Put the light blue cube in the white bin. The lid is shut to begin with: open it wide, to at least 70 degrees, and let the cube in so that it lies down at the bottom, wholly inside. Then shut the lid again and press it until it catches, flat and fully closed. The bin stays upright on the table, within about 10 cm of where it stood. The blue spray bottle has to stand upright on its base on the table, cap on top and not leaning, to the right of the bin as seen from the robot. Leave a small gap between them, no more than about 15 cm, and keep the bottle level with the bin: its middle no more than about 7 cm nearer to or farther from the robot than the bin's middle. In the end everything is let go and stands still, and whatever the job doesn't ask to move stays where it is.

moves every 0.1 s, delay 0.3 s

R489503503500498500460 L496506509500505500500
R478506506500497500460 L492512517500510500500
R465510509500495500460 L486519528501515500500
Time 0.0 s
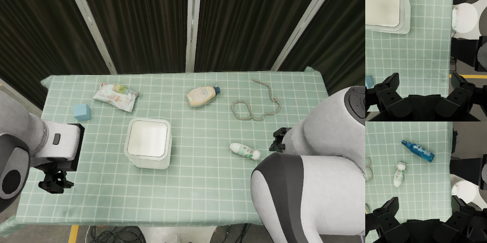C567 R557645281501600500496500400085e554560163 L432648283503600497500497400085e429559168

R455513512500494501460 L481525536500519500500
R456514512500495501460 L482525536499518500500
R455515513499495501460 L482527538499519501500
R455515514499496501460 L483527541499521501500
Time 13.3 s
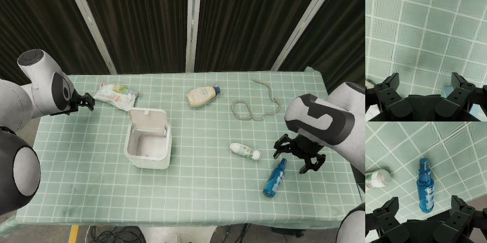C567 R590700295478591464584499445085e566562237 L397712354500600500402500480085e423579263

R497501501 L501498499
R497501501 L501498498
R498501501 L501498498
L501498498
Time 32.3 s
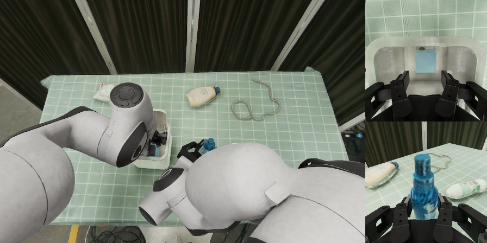C567 R525703314557541571578500438038e538570246 L472689312500600501400500508048e438555225

R499503499 L501427503499500499475
R499503499 L502425507499500498484
R499503499 L503427510498500497493
R499503499 L504444521497501497500
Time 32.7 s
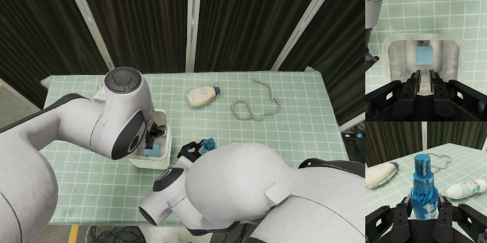C567 R525703314557541571578500438038e538570246 L471672314498600502400498507007e436553216

R499503499 L505461531497501497500
R499503499 L506478535496502497500
R499503499 L506494542496502497499
R499503499 L506505548495502497499
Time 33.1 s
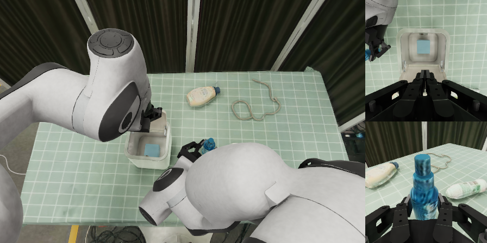C567 R525703314557541571578500438038e538570246 L472651319497600504400497505001e435552210

R499503499 L506510548495503498499
R499503499 L505525542495503499499
R499503499 L504537535496503499499
R499503499 L502535524496503500499
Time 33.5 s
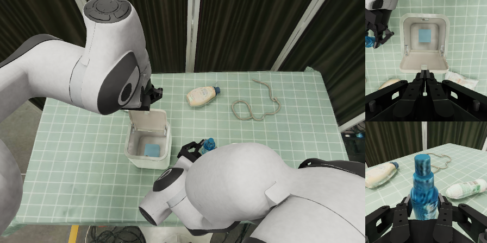C567 R525703314557541571578500438038e538570246 L473647330499600504400499505001e436554217

R499503499 L501536507498503499499
R499503499 L499535492499503499499
R499503499 L498528489
R499503499 L497521475
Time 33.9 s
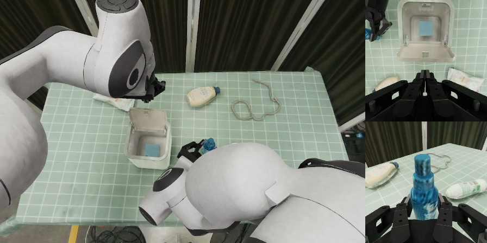C567 R525703314557541571578500438038e538570246 L474656336499600500400499505001e437556227

R499503499 L497514464501503499499
R499503499 L497508458501503499499
R499503499 L497509451502502499499
R499503499 L497513448502502498499
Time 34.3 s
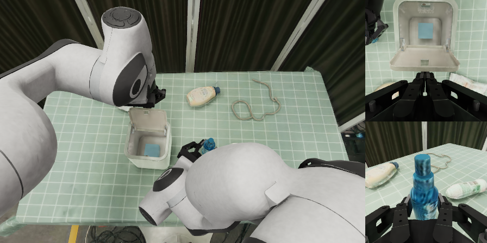C567 R525703314557541571578500438038e538570246 L473663332499600498400499505001e438556226

R499503499 L497515452
R499503499 L498521453
R499503499 L499524457501500497499
R499503499 L499524461501499497499
